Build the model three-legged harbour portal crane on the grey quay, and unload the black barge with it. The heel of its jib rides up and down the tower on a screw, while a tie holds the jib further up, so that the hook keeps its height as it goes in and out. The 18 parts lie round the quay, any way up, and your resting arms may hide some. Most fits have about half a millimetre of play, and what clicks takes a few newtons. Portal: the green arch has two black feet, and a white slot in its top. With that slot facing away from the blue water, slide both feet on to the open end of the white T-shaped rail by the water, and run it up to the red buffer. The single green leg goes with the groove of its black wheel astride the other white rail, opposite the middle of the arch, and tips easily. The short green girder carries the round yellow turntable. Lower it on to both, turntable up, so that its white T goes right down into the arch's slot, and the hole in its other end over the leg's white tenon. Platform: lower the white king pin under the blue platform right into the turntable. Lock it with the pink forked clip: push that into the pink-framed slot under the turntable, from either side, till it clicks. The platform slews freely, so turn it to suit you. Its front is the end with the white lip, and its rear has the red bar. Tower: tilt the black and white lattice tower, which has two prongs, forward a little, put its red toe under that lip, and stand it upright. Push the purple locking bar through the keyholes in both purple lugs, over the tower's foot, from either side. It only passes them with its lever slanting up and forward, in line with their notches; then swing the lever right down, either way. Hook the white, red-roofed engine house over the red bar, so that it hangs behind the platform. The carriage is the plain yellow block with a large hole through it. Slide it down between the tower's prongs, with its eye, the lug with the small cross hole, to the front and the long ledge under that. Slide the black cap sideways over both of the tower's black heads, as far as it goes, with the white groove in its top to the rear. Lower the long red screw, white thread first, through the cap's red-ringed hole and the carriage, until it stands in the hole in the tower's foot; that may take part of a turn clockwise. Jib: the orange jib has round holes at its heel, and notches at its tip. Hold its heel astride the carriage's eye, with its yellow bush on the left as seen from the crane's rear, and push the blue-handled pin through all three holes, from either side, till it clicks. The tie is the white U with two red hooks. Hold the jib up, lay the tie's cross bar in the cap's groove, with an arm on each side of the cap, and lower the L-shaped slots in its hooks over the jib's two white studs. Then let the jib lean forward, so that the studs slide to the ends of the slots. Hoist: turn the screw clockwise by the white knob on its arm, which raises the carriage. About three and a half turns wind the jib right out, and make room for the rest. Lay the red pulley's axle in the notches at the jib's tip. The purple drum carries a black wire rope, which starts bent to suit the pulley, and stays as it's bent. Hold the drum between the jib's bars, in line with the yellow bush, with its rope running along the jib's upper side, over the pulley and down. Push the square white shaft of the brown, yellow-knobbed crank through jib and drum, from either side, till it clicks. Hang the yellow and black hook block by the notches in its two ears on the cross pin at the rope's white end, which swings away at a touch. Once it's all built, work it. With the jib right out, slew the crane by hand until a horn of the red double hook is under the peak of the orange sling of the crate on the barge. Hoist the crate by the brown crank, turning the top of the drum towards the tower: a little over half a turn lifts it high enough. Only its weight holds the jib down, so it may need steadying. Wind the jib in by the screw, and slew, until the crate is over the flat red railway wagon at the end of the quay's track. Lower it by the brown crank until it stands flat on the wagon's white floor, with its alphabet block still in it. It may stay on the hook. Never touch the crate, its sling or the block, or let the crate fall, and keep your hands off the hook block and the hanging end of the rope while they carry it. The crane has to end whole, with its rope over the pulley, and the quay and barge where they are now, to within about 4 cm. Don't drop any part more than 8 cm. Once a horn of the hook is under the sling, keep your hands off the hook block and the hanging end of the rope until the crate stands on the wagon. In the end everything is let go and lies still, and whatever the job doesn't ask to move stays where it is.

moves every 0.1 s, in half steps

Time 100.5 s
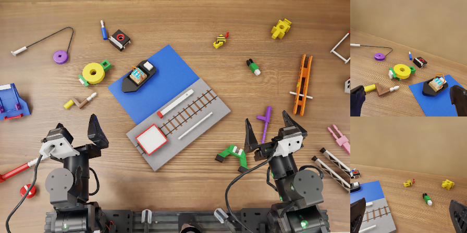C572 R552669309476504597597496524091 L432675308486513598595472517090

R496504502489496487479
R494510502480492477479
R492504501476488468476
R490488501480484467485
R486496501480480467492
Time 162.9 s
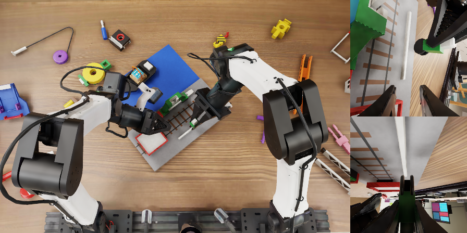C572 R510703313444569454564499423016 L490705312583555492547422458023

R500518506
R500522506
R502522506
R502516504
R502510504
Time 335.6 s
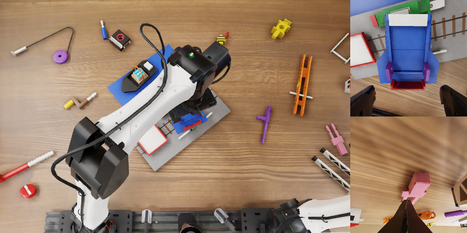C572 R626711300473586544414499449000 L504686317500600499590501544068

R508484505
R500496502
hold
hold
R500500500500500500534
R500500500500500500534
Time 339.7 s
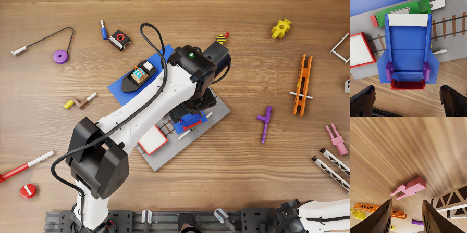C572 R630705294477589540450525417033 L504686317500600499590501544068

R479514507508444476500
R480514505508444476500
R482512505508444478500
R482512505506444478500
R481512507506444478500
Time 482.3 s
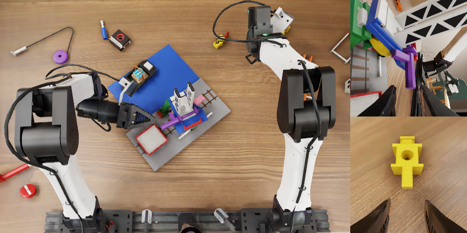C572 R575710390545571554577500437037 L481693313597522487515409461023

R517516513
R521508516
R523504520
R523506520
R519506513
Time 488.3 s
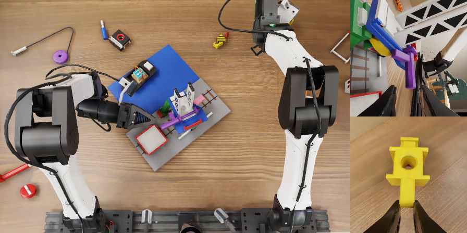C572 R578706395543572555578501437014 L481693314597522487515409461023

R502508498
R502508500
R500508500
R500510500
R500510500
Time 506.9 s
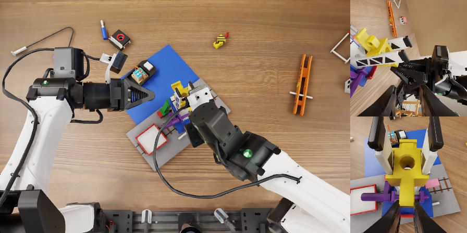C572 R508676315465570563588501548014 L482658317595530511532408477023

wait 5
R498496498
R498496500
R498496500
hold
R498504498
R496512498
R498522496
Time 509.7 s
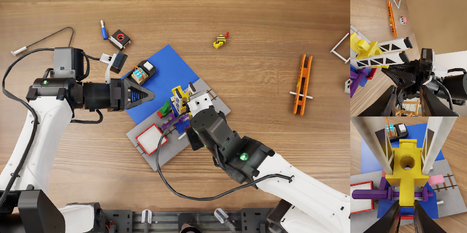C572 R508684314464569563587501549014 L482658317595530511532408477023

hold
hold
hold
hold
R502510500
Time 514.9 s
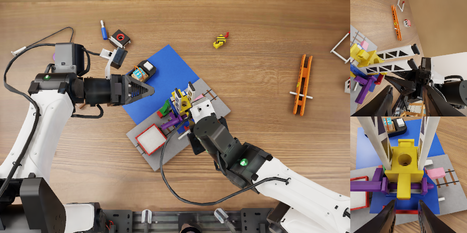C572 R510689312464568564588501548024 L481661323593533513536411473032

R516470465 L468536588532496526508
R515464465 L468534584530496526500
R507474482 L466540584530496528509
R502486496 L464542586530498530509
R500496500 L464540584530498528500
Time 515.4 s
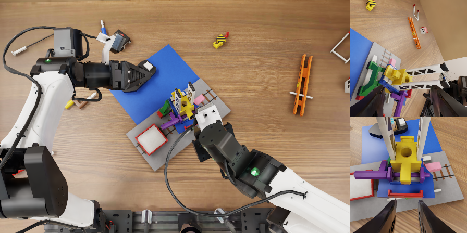C572 R512684308464568564587501549024 L476668337588543521548422460047

L460544583530498528509
L458546585530498530509
L458546583528498530500
R498496500 L456550583526498530509
R498494502 L454552583526498532509
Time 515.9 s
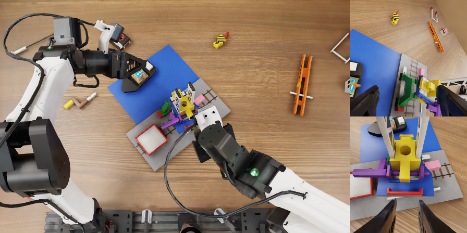C572 R513685307465569564588500548024 L470676351581552528558437449062

R498494502 L452552583526498532500
R498496502 L450554581526498532509
L448554581526498532509
L446556578524498532500
L444558578524498534500
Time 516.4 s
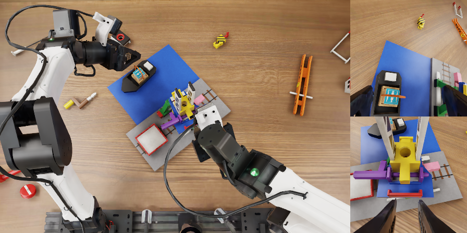C572 R513684308465568564588500548024 L462685364571560537567455441072

L444560578524500536500
L443560576522500536500
L441562574522500536500
L439564572522500536500
L441560566520500533500
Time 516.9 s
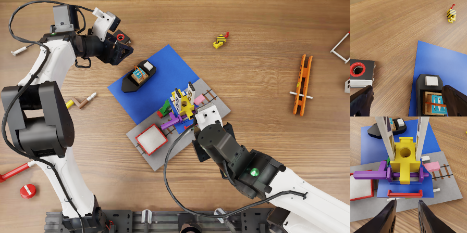C572 R513684308465568564588500548024 L454696376561566544573476436072

L452548551514498527500
L457542543512498523500
L461536541513498521500
L461536541511498521500
L463536536507498519500
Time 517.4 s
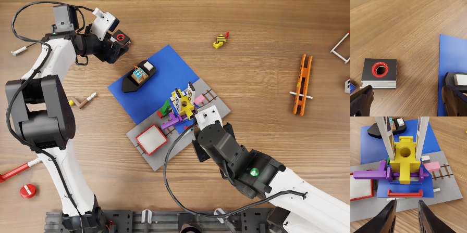C572 R513684308465568564588500548024 L449702382553570548575488434072

L466532534507498517500
L468528530507498515500
L470526528507498515500
L472524528507498513500
L474526528505498512500
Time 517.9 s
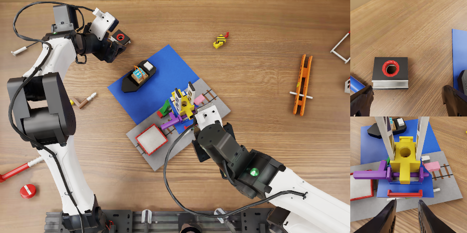C572 R513684308465568564588500548024 L446705385550571550575494434072

L474526526505498512500
L476522522503498510500
L479518519503498508500
L481514517503498508500
L481514515504496506500
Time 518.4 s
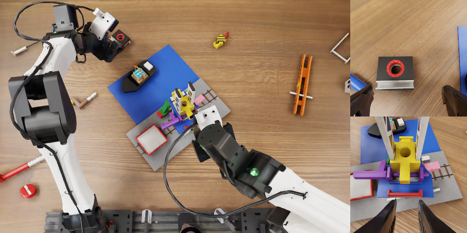C572 R513684308465568564588500548024 L445706386548572550574497433072

L483514515502496506500
L483516513502496506500
L485516511
L492510505
L496502506
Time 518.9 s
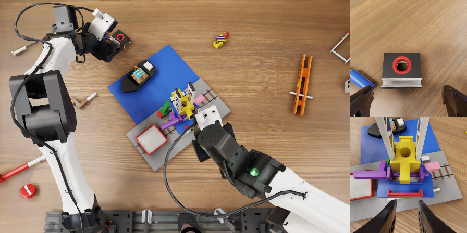C572 R513684308465568564588500548024 L443708387546573551576499435072

L500496504
L500496504
hold
hold
hold
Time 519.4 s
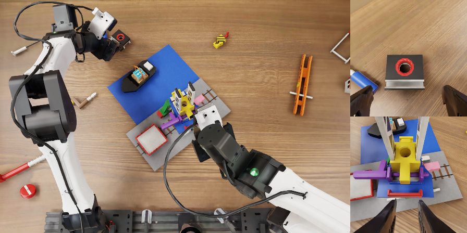C572 R513684308465568564588500548024 L443707388545572552576500435072

hold
L509510511
L516518523
L520522527
L517516517
L523512512
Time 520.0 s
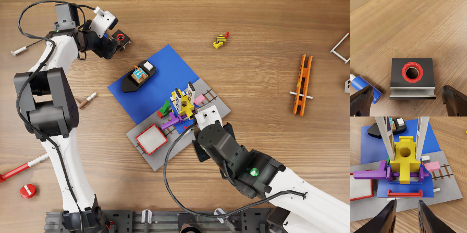C572 R513684308465568564588500548024 L443711391545573552576500435072

L523508512
L523510514
L520510507
L520510507
L519508509
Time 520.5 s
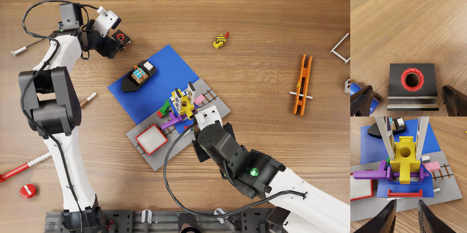C572 R513684308465568564588500548024 L444713393545573552576500435072

L521510512
L521510510
L520508505
L516502503
L514500501
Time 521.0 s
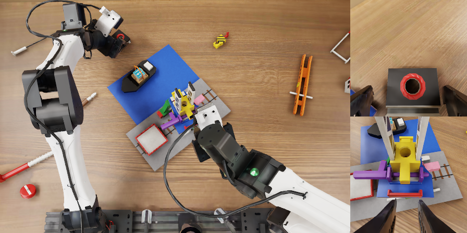C572 R513684308465568564588500548024 L446714395545573552576500435072

L514498501
L514500501
L514500501
L512500501
L508500501
hold
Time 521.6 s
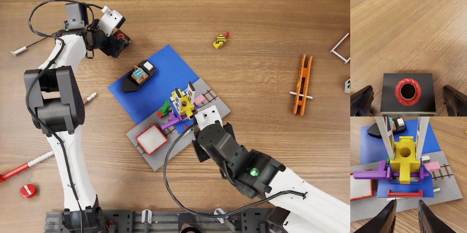C572 R513684308465568564588500548024 L447714395545572552576500435072

hold
hold
L498500500500500500460
L498500500500502500460
L498500500500500500460
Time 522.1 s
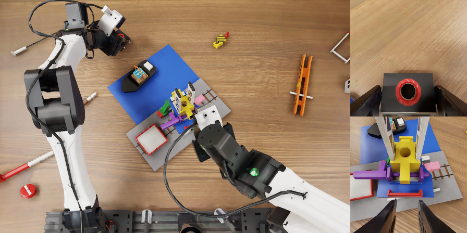C572 R513684308465568564588500548024 L447714395545572552576500435054

L500500500500500500460
L500500498500502500460
L500482498
L500464498
L500448500
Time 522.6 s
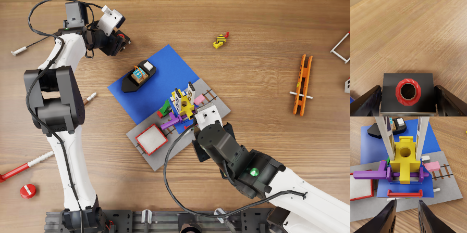C572 R513684308465568564588500548024 L447714394545574550576498435054

L500432504
L500438506508500501490
L500444506510500501490
L500448504510500501490
L500448504510500501490
L500448504508500501490
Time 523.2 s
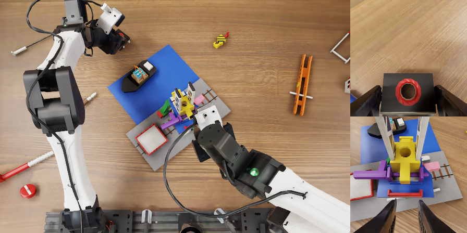C572 R513684308465568564588500548024 L447712394545574549576497435054

L500448504508500501490
L500452504508500501490
L500460502506500500490
L500480500
hold
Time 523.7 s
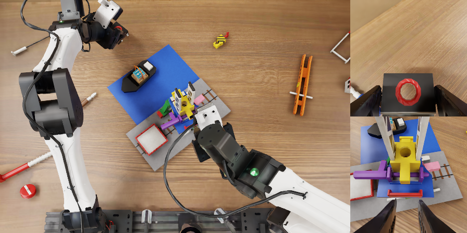C572 R513684308465568564588500548024 L447704395545572553576500435054

L500512496
L500510498
L500510498
L500510500
L500508500
L500508500
L500508500
L500508500
L500508500
R498496500506492496500 L521492485492494501490
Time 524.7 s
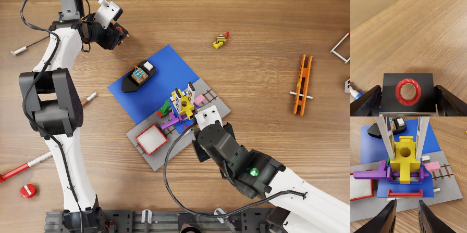C572 R512684308465568564588500548024 L447705395545573552576499435054

R496490502513484493500 L540476473484486503490
R496488502517480491500 L553462464480480505490
R500488502521478489500 L557438456481476507490
R506492500523476486500 L548426451483470509490
R510502499521478483500 L536430448483468509490
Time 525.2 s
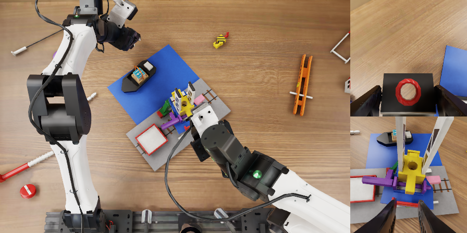C572 R510680308458562567581492558024 L459698387538581545582493443054

R510504499521478481500 L528440444483466511490
R510502499521480481500 L524448438483464511490
R512502499523480482500 L525450434483464513490
R512504501517486485500 L511462453489472511490
R514506499515486485500 L507458452493472512490
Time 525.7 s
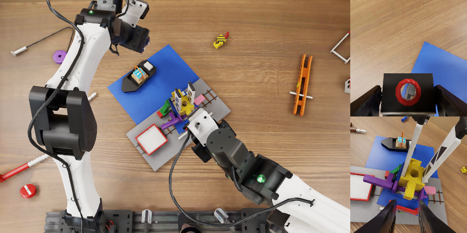C572 R509678308454556569572477566024 L467688377526587541590493458054

R514504501517486485500 L504460440491468513490
R514500501521486483500 L507452426491466515490
R514504501517490485500 L508456446497474512490
R514506501517490485500 L502454446499472512490
R514504501519488485500 L493460435497468514490
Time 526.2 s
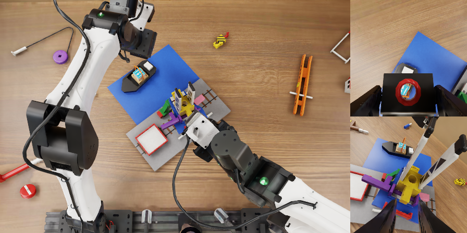C572 R509675309452550572564465568024 L471680366514591539596497471054

R514502499523486484500 L493458423495466516490
R516506499517490485500 L494462443501472514490
R516506499517490483500 L490460445505472514490
R514504501519490483500 L481462434503470516490
R514502501523488484500 L482458421501468518490
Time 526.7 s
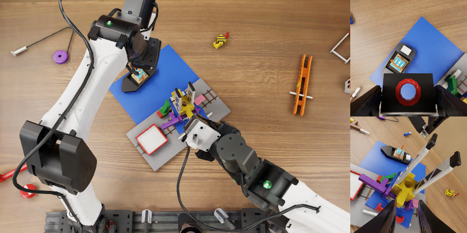C572 R509673308449544574556452568024 L473672353502593537599504485054

R514506501517492485500 L484462445505474514490
R516508499517492483500 L478462446509472515490
R516504501519492483500 L470466438509470517490
R516502499523490484500 L469460422509468519490
R514506501519492485500 L474464446511474515490
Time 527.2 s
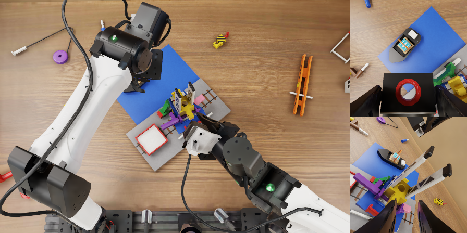C572 R509670308446538576547439564024 L473663340490591540599511498054

R516506499521492481500 L480466446517468513490
R516502499525490480500 L485474435519462513490
R516502499523492482500 L488482437517466513490
R516500497528490478500 L504486446525460510490
R516500497532490476500 L513494451530454508490
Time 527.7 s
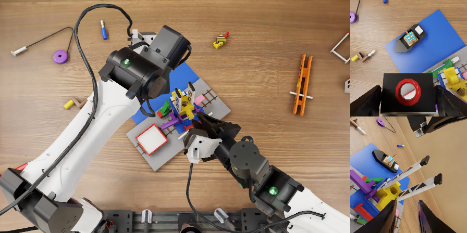C572 R510667308444530577537426556024 L476658328480587546598515515054

R518496497538490475500 L528506450534452504490
R518500497536492472500 L527506460538454501490
R518508497528494476500 L512506473534458500490
R518508497524496478500 L503504480532464500490
R516508499521498481500 L501506486528470502490
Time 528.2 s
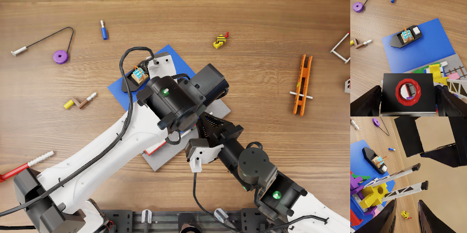C572 R511664307442520579525412541024 L486659320473579555593507536054

R514508499519498483500 L501508486526476504490
R514510499515498485500 L501510490522482506490
R514512499511500487500 L497512492518484507490
R514510499511500491500 L496512494516486507490
R514512501509500493500 L492514497511490511490
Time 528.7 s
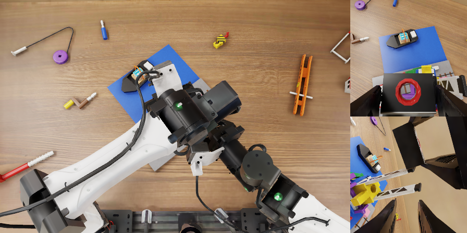C572 R511662306441516579519407532024 L489658317472574561589497545054

R516510499515500489500 L488516499509492513490
R516506497521500483500 L484516501505494514490
R516504495523500482500 L484516503505496514490
R514510499517500485500 L486514503503498514490
R512514501509500489500 L486514501503498516490
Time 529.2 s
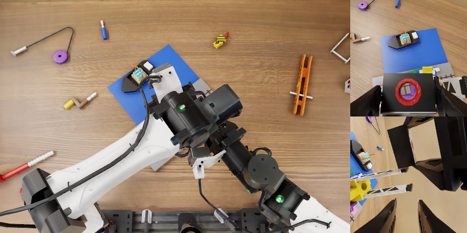C572 R512660306441510580513403521024 L489659317469573561588498547054

R512520501503502492500 L490510501503498512490
R512520501 L494506502503500508490
R512520501 L496502502
R510520501
R508514503
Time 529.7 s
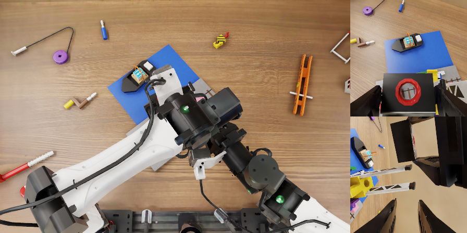C572 R513662305441511580510403521024 L487660317466570562588501547054

R506506502
R504502502
hold
hold
hold
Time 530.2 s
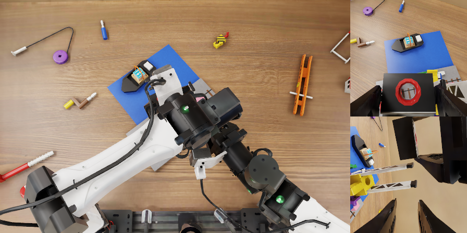C572 R513663306442511580510403521024 L487660317465570562588502547054

L506498502500500496490
L510498507
L513496511501500492490
L513496511501500492490
L511496509501500492490
L511496509501498492490
L509496509501498492490
L509496509501498492490
L510494507501498492490
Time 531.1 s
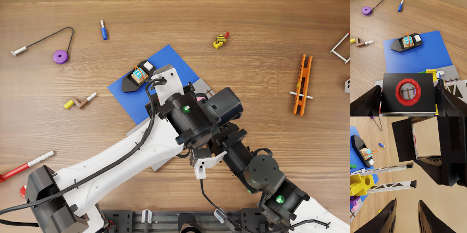C572 R513663306442511580510403521024 L488660317466571562588501547054

L510494507500500494490
L508494505
L506494502
L502496502
hold
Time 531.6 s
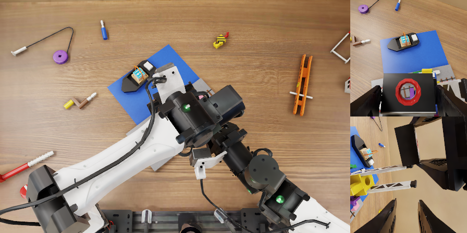C572 R513663306442511580510403521024 L489660318468571563588499547054

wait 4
L500500502
L502500502498498502490
L504500504
hold
L500502500
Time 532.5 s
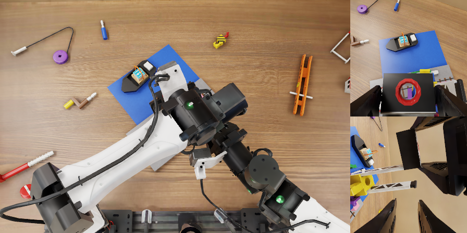C572 R513663306442511580510403521024 L491659319468571562588499547054

hold
L500502500
L500502500
hold
hold
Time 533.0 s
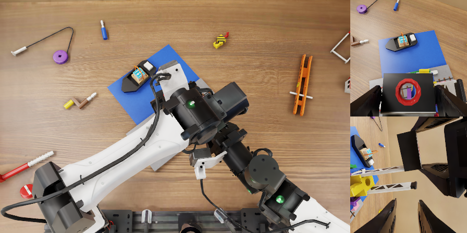C572 R513663306442511580510403521024 L491659319468571562588499547054

L496502498
L498502498
hold
hold
hold
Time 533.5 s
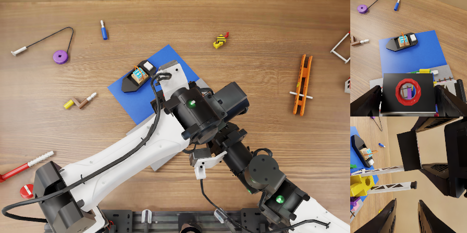C572 R513663306442511580510403521024 L491659319468572562588499547054

hold
L504500498
L510500499502500502490
L508498501
L500498504502498502490
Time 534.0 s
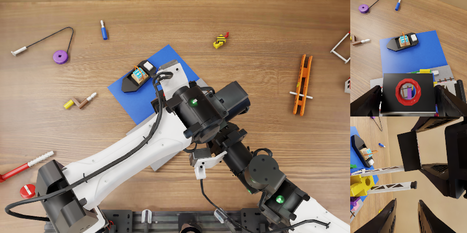C572 R513663306442511580510403521024 L491659319467572561588500548054

L502498500
L506498498
L506498498
L506500496
L504500498
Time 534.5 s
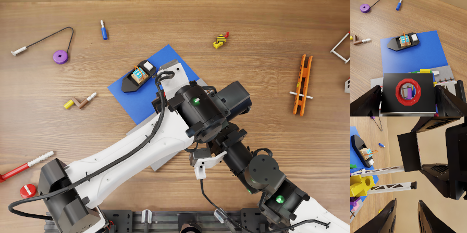C572 R513663306442511580510403521024 L491659319466572561587500549054

L504502500504502500490
L502502502
L500504504
L498502504
L496502502
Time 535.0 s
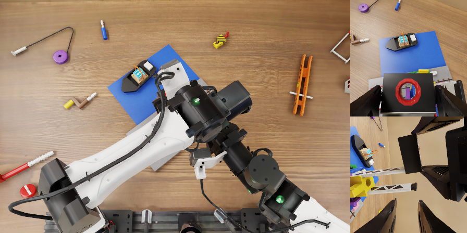C572 R513663306442511580510403521024 L492659319466572561587499549054

L498502498
L500502494
L500502494
L498502496
L498502496
L498502496
L498502496
L498502496
L496502496
L498502496
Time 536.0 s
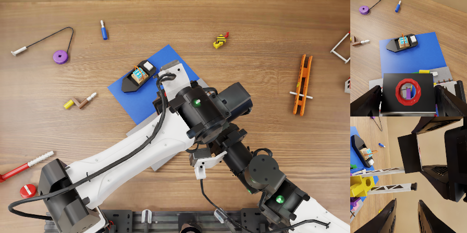C572 R513663306442511580510403521024 L492659319466570562587499549054

L498502496
hold
hold
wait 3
L502500502496502500490
L503500508496504500490
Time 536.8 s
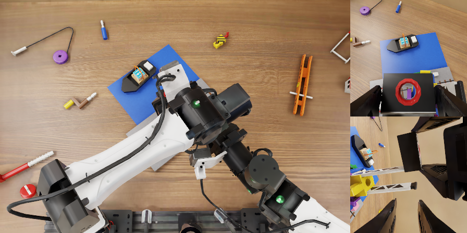C572 R513663306442511580510403521024 L492659319466570563587500549054

L503498508
L501496508
L502496502
L506496498496504500490
L506498496
L504500496
L504502498
L504504500496500498490
L502504504
L500506506
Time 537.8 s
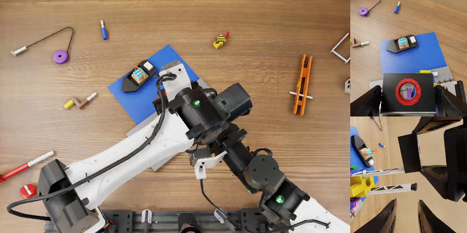C572 R513663306442511580510403521024 L492659320466570563588500547054

L500504506
L498502506
L500502500
L502502496496502500490
L502502496
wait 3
L496500500
L494500502500500498490
L492500499
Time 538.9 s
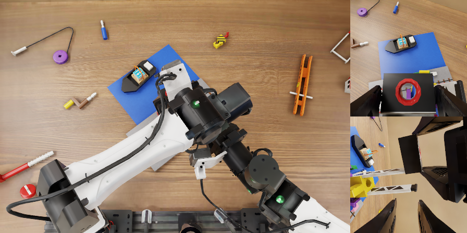C572 R513663306442511580510403521024 L492659320467570564589500546054

L488500497
L492500497
L494500500
hold
hold
